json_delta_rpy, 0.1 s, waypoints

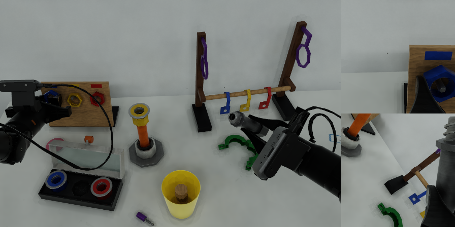R 388 -114 152, 81 56 -15, 49 -52 70, 22. L 547 348 99, 94 -2 -34, -2 -100 -1, 34. Camera 10 33 579, 70 2 -71, -1 -100 -4

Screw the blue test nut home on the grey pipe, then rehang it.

{"right": {"position": {"x": 0.0, "y": 0.0, "z": 0.1}, "rotation": {"roll": 0.0, "pitch": 0.1, "yaw": -0.1}, "grip": 0.00}, "left": {"position": {"x": -0.4, "y": 0.2, "z": 0.0}, "rotation": {"roll": -0.2, "pitch": 0.0, "yaw": -0.8}, "grip": 0.47}}
